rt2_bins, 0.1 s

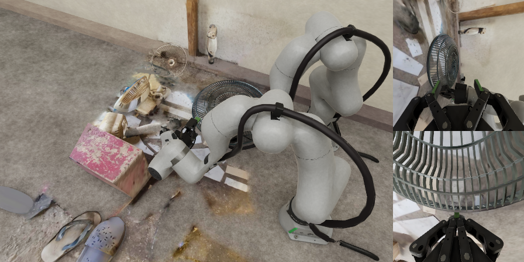R 390 -20 17, 11 5 -99, -97 -19 -12, 0. L 525 23 166, -16 -95 -27, -5 -26 96, 90. Camera 273 738 1233, 19 -53 -83, -94 -34 0

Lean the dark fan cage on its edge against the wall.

0 128 125 128 128 128 128 254 127 128 128 128 128 128 2
